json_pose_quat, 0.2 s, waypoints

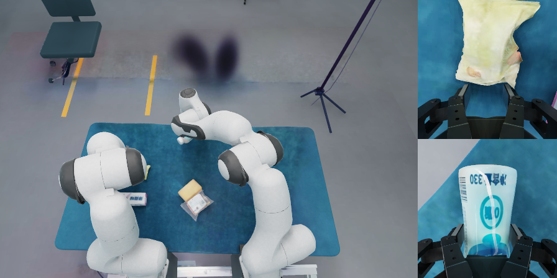R 626 49 94, 0 0 -100, -77 -64 0, 59. L 427 399 27, 0 0 -100, -99 -14 0, 45. Camera -94 -2 1265, 50 -3 -87, -4 -100 1
{"right": {"position": [0.626, 0.049, 0.094], "rotation": [0.002, 0.905, -0.425, -0.001], "gripper": 0.059}, "left": {"position": [0.427, 0.399, 0.027], "rotation": [0.000, 0.754, -0.657, 0.000], "gripper": 0.045}}

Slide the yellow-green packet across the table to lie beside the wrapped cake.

{"right": {"position": [0.616, 0.016, 0.094], "rotation": [0.000, 0.905, -0.425, 0.001], "gripper": 0.020}, "left": {"position": [0.433, 0.372, 0.026], "rotation": [0.001, 0.754, -0.657, -0.001]}}
